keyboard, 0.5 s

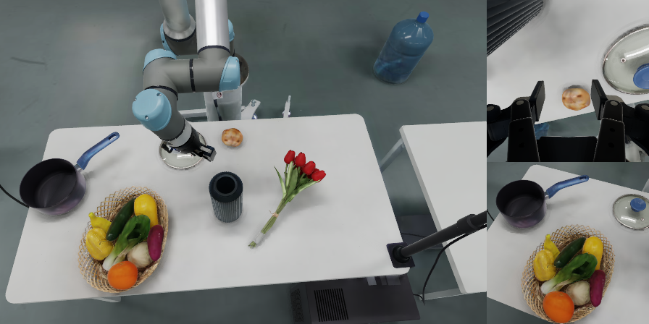R -113 788 449, 25 95 18, -88 15 45, 52. Camera 960, 1 88 48, 100 -1 0

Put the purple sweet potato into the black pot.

> a7 r5 s5 k1 q1
